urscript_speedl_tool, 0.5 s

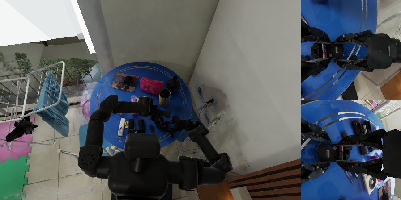R 149 1364 533, -70 69 19, 26 0 97, 57. L 117 1335 542, 36 93 -11, -31 1 -95, 43. Camera 1389, 2 87 49, 100 -2 0

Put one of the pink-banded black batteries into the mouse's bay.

speedl(in_tool([0.000, 0.000, 0.000, 0.00, 0.00, 0.00]), a=5) # right
rq_move(152) # right
speedl(in_tool([-0.001, 0.002, 0.000, 0.00, -0.01, 0.00]), a=5) # left
rq_move(170) # left
